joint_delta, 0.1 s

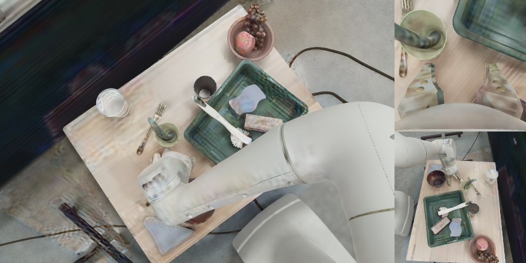R joints 23 41 38 96 -47 62 -220, 565 90 106, 16 -20 -97, -83 -56 -2, 69. Camera 535 35 888, 8 -5 -100, -63 -78 -1

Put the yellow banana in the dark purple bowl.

R584583523433421534457501
